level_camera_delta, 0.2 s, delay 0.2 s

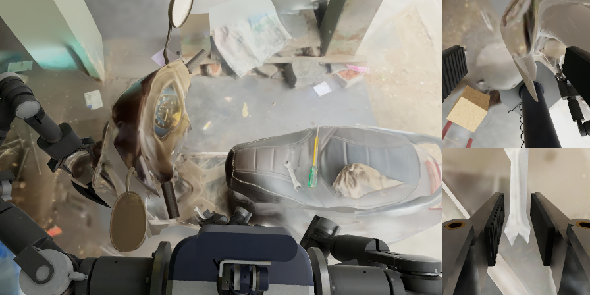R -84 1598 385, -37 86 36, 78 8 62, 22. L -433 997 409, 0 100 0, 78 0 62, 74. Camera 1623, 0 91 42, 100 0 0

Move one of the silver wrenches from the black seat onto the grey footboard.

R500501500500500500522 L500500500500500500500
